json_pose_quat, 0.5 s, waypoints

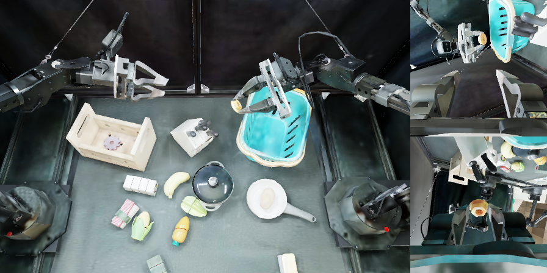R 233 -108 240, -23 92 -32, -95 -29 -14, 28. L 240 84 302, 5 -97 -26, 22 26 -94, 56. Camera -160 -5 850, 44 -2 -90, -1 -100 1
{"right": {"position": [0.233, -0.108, 0.240], "rotation": [0.392, -0.677, 0.451, 0.430], "gripper": 0.028}, "left": {"position": [0.240, 0.084, 0.302], "rotation": [0.085, 0.073, 0.789, -0.604], "gripper": 0.056}}

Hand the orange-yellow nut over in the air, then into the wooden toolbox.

{"right": {"position": [0.249, -0.050, 0.285], "rotation": [0.492, -0.581, 0.394, 0.516], "gripper": 0.014}, "left": {"position": [0.240, 0.058, 0.314], "rotation": [0.085, 0.028, 0.727, -0.681], "gripper": 0.055}}
